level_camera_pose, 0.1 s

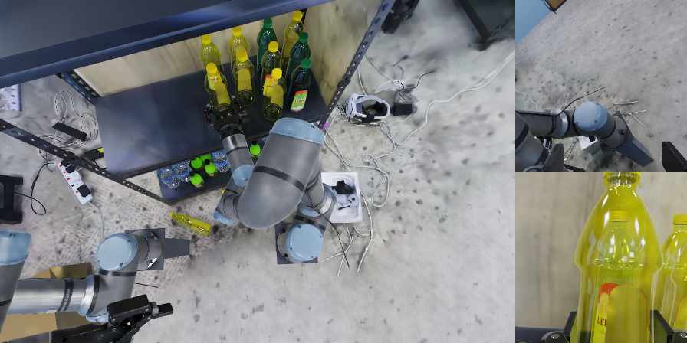R -133 817 492, -31 0 95, 95 -6 31, 66. L -164 539 -149, 77 64 7, -29 45 -84, 87. Camera 1677, 0 97 26, 100 0 0
R467704373469500595595494531066 L459635213577564507471545416087

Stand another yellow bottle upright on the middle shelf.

R465707379469501595595494531027 L459635213577564507470545416087
